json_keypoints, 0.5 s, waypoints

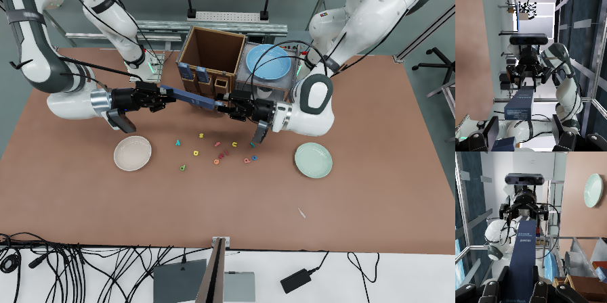R 475 -165 430, -16 99 -3, 1 -3 -100, 33. L 500 -4 432, -20 -98 0, 1 0 100, 68. Camera 837 26 930, -32 0 -95, -2 100 1
{"right": {"points": [495.0, -283.2, 434.3, 474.9, -164.1, 457.1, 475.4, -165.8, 403.9]}, "left": {"points": [523.6, 113.9, 431.3, 500.6, -3.7, 475.8, 499.7, -3.8, 387.7]}}

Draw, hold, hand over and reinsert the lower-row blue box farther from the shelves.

{"right": {"points": [494.3, -282.0, 432.2, 473.3, -163.8, 458.4, 473.3, -164.0, 404.8]}, "left": {"points": [523.2, 116.1, 424.6, 503.6, -2.1, 469.0, 503.6, -2.4, 381.0]}}
